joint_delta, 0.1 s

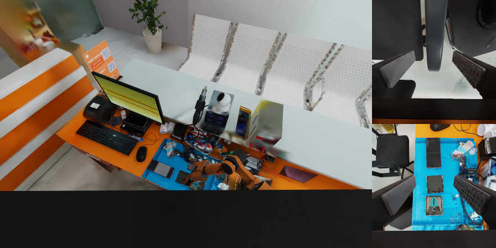R joints 113 -82 -133 -83 34 68 -26, 318 -2 144, 21 46 -86, 91 -42 -1, 70. L joints -43 -63 140 -90 31 45 -55, -69 368 -62, 0 0 -100, -34 -94 0, 70. Torso joints 161. Base. Camera 58 0 990, 56 0 -83, -1 -100 0

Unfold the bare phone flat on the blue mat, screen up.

R500500500500500500500502 L496491498524503487498502 B500500500
